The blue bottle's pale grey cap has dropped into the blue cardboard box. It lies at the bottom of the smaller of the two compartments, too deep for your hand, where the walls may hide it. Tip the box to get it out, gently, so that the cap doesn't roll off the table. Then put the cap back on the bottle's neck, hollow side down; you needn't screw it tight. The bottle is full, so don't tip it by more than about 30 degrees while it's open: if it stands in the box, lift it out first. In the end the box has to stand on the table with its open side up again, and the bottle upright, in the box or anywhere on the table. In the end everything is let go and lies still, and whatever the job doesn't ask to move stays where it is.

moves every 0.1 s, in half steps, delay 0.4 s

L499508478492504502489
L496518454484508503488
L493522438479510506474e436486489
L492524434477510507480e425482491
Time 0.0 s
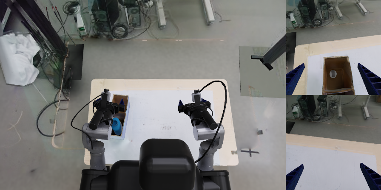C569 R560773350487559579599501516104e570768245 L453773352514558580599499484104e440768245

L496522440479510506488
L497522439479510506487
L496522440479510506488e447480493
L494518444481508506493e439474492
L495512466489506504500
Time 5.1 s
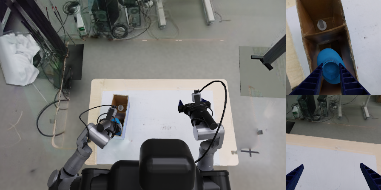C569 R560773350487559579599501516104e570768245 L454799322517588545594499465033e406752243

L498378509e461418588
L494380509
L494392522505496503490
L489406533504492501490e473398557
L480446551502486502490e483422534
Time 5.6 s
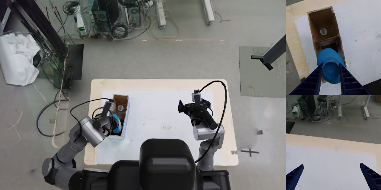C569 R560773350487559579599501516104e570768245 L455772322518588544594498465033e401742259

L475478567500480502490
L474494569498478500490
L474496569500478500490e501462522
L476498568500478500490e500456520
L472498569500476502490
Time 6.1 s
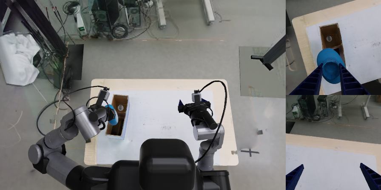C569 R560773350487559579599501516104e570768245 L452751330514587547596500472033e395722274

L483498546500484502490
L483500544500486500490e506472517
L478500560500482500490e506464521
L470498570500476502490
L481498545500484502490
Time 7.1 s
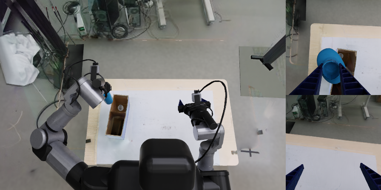C569 R560773350487559579599501516104e570768245 L442751358498587548600500504033e401711285

L477510558500480500490
L478510560500480500490
L480526549500480500490e532494524
L483546544500480500490e531502522
L485538528498486502490
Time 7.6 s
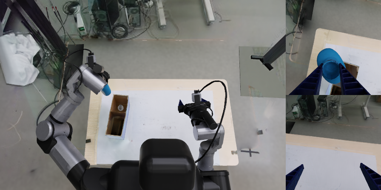C569 R560773350487559579599501516104e570768245 L437752374490587547598500521033e407708293

L493544514500490500490
L494558509502490500490
L494574501498490500490
L496570501498490500490
L496570501500492500490
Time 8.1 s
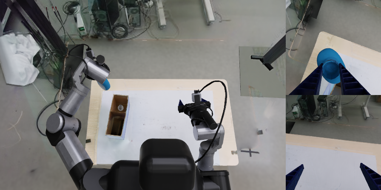C569 R560773350487559579599501516104e570768245 L433759384483588545594500535033e415709298

L496574499500492502490
L495550497498494502490
L498548498498494500490
L496558503500492500490
L497568496498492500490
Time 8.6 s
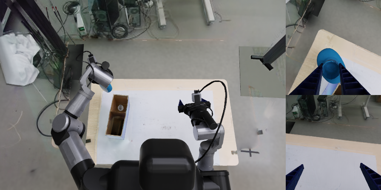C569 R560773350487559579599501516104e570768245 L432777386480587544590499543033e418717298

L495546497
L496536499e511524496
L496534501e511524496
L500534498
L496524501
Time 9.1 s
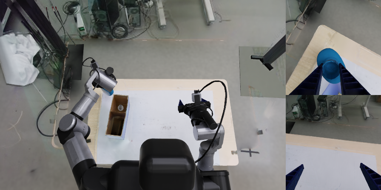C569 R560773350487559579599501516104e570768245 L433792385477588542588500548033e422723298

L496518501500498502490
L496514499
L498512498
L498512500
L498512500
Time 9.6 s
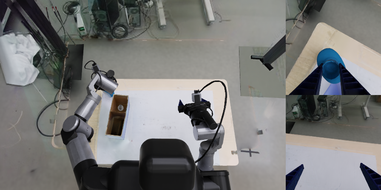C569 R560773350487559579599501516104e570768245 L432799385477588542587500549033e424727298

L498510500
L496510501
L496506501500500500525
L496502499500500500525
L498502498500500500521
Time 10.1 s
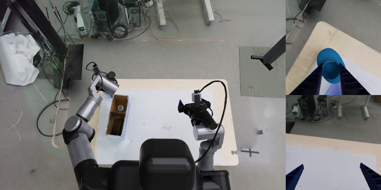C569 R560773350487559579599501516104e570768245 L432803385476588542587500549033e426729298

hold
hold
hold
hold
hold
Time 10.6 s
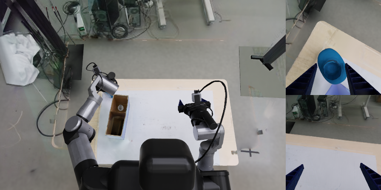C569 R560773350487559579599501516104e570768245 L432804385476587542587500549056e425729297

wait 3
L502474491
L507448484
L516438468504494501500
L520444451507486503500
L519472437508484507494
L519494433508480509494
L517508435506482507500
L517508437508482507495
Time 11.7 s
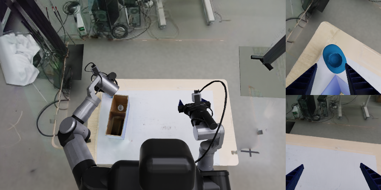C569 R560773350487559579599501516104e570768245 L433794380473587542584500554056e421727296

L516508431508480507495
L519510435506482507500
L517510437506480509495
L516510431506478509500
L515510436506482507500e502456528
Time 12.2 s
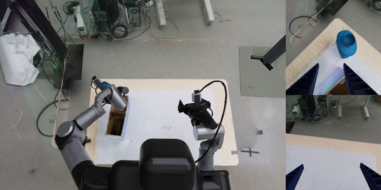C569 R560773350487559579599501516104e570768245 L436792364459581542572500570048e417731291

L514504438506482509500
L509500437507480513500
L510502441505484513500
L509500443505482513495
L511502436505480513495e567452539
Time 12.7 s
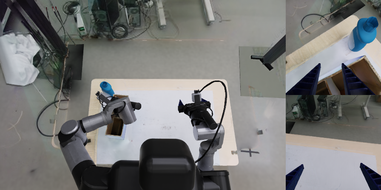C569 R560773350487559579599501516104e570768245 L440795346446576536555499583042e420730293

L510502443505482513500
L509502443503482514500
L510504439502480512500
L509502447504482511500
L504500471502490508500e543486509
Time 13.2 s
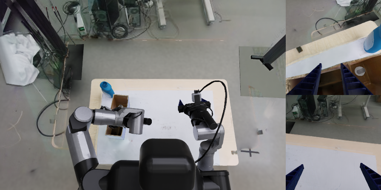C569 R560773350487559579599501516104e570768245 L443796329433569527537500593038e431716304

L503500477501492506500
L505500474503490505500
L506504470501490506500
L505504476501490504500e536486505
L503502483501494504500e536478507
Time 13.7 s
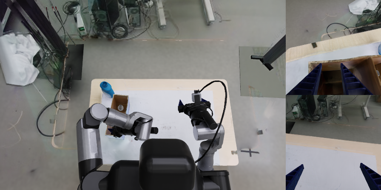C569 R560773350487559579599501516104e570768245 L445797316424562518523500597038e444714307

L501498494503496504500
L502500489501496504500
L502500489
L501502487500496502500e521488502
L501500487e523484503
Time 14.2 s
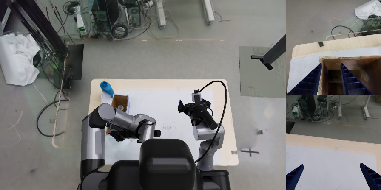C569 R560773350487559579599501516104e570768245 L446798310421559512515500599038e451713308

L502498498501498504500
hold
hold
hold
hold
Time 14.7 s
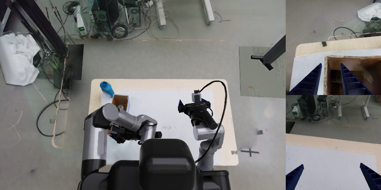C569 R560773350487559579599501516104e570768245 L446798307419558510512500599038e454712308

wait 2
L494520493
L489536488500498500500
L489540486
L495522495
L500518498
L500522500
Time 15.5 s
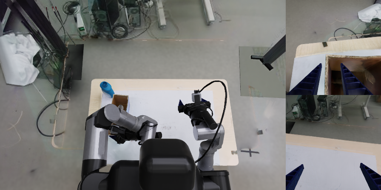C569 R560773350487559579599501516104e570768245 L446800306418557509511500599038e455713308

L500522498
L500518498
L500514500502498498500
L500514500e489518496
L500512500e491520494
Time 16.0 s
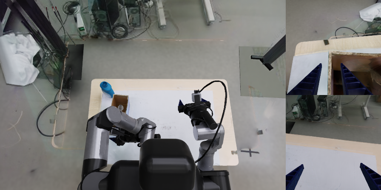C569 R560773350487559579599501516104e570768245 L444807304418557508511500599038e456718307

L500512498
L500512500
L502508500500500500462
L500502500500500500462
L500500502500500500476
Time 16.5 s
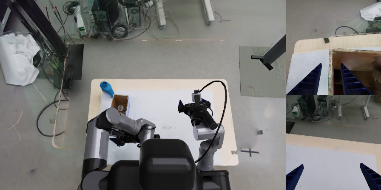C569 R560773350487559579599501516104e570768245 L444810304419558508510500600038e455722306

hold
hold
hold
hold
hold
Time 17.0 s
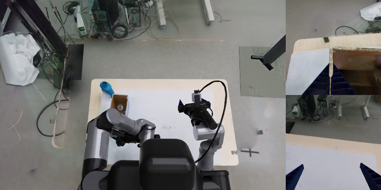C569 R560773350487559579599501516104e570768245 L444811304419557508510500600005e455722305

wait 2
L494492509498510500496
L488482519496520503496
L482470530497532505496
L479464537497538505496
L476464540497540505497
L476464540497540505497e466476505
L476470540495540505497e458486503
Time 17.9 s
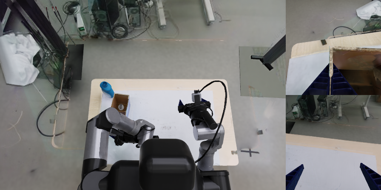C569 R560773350487559579599501516104e570768245 L443809306419557515519502598005e454720306

L477476536495538505497
L477478536497538507497
L476480534497538505497
L476484532495538505497
L474484532495536505497
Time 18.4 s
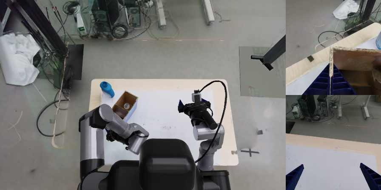C569 R560773350487559579599501516104e570768245 L437801317427555541552507585004e446714307

L474484532497536505497
L476484532497536505497
L487492515496520503497
L489492515498518500497e447492470
L490490522498524500497e437488462
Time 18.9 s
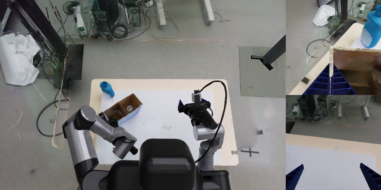C569 R560773350487559579599501516104e570768245 L431796327442553562578514561004e428713304

L481490518498520502497
L494494511500512500497
L494492511500510500497e466496472
L497492515500514500497e460498465
L492494512500510500497
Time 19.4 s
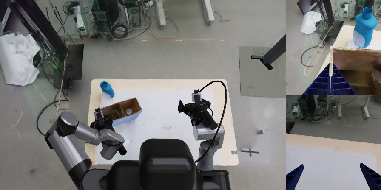C569 R560773350487559579599501516104e570768245 L427794332455554571589518542004e412711296

L496494511500510500497
L496492511500510500497e472498471
L496492511500510502497e468502466
L496494509502508500497
L498496509
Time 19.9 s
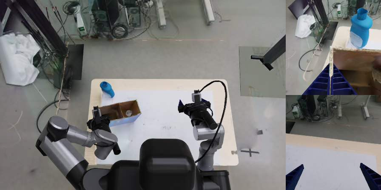C569 R560773350487559579599501516104e570768245 L425793335464555575593520531004e404709289

L499496504
L500496502e492506489
L500496502e492506489
L500496502
L503496504
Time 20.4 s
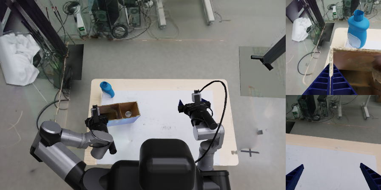C569 R560773350487559579599501516104e570768245 L424793337469555578595520524004e399708284

L503496504
hold
hold
hold
hold
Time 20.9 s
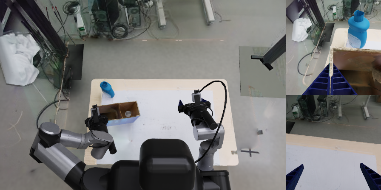C569 R560773350487559579599501516104e570768245 L424792337468554578595520524004e398708283

L496490511497514507497
L492480522496528511497
L496464521498526519497e472474465
L505456515501522524497e482492473
L522448508504518528497
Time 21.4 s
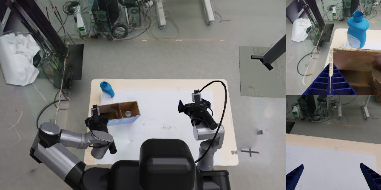C569 R560773350487559579599501516104e570768245 L424792338470554578595521522004e398708283

L525442503503514534497
L537446500503514534497
L535450501503514534497e513530512
L533460501503514534497e512540508
L531466500505514532497
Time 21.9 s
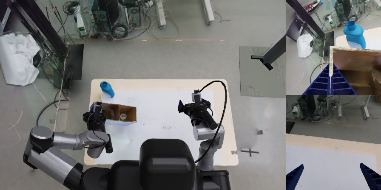C569 R560773350487559579599501516104e570768245 L425781342475548584590543503004e394704279

L533474499503514534497
L531478500503514536497
L531484504503514536497e489612439
L518498496503508532497
L522506497503510532497
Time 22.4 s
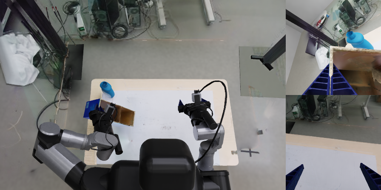C569 R560773350487559579599501516104e570768245 L433770342472537589572570494004e399712283

L524510499503512534497
L527518501503512536497e521548483
L529526500503512536497e521546483
L528530498502512536497
L526530499502514536497
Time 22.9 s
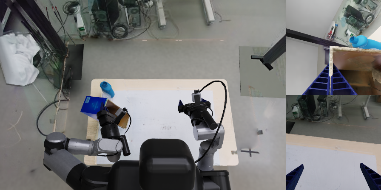C569 R560773350487559579599501516104e570768245 L441766343474524594544589490004e401730276

L529526502503514536497e514532481
L531524502504514538497e512536471
L524526499503512534497
L522524499505512534497
L522520497506508529497e516528478
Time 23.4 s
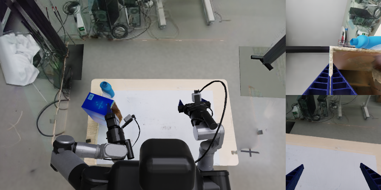C569 R560773350487559579599501516104e570768245 L448771343478514597514598489004e406739275

L522516497505504525497e516534468
L513516493506500521497
L511512494508500519497
L511514494508500517497
L513514493510500516497e518532461
